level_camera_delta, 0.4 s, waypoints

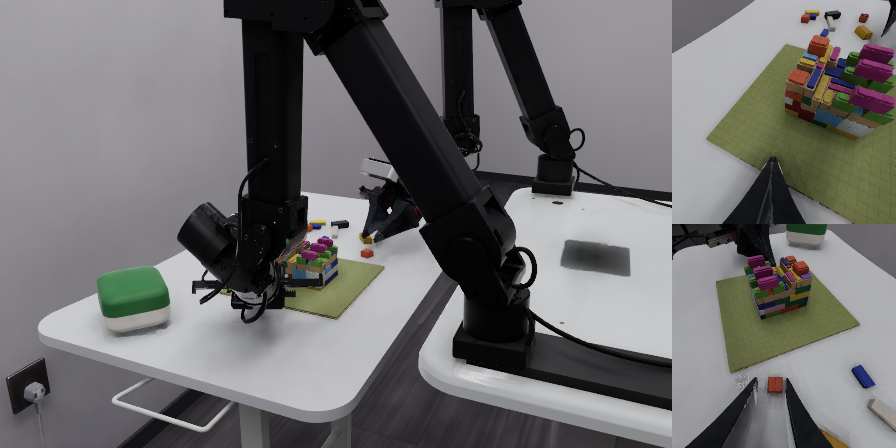R 63 371 976, -60 55 -58, -69 0 72, 25. L -105 394 795, -1 56 83, 100 -1 2, 0. Camera 409, 0 34 94, 100 0 0

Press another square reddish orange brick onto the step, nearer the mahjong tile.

R501502500536501462500 L500500500500500500500
